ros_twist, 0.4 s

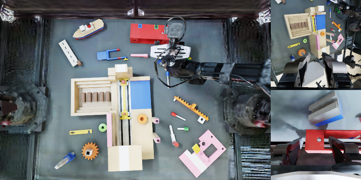R 285 -135 39, 73 -4 -68, 4 100 -1, 61. L 0 247 394, -2 -50 -87, -6 -86 50, 26. Camera 0 1 699, 12 0 -99, 1 -100 0

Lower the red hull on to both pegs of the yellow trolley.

right_twist: {linear: {x: 0.020, y: -0.001, z: -0.018}, angular: {x: 0.00, y: 0.00, z: 0.00}}
right_gripper: {position: 0.061}
left_twist: {linear: {x: 0.000, y: 0.000, z: 0.000}, angular: {x: 0.00, y: 0.00, z: 0.00}}
left_gripper: {position: 0.026}
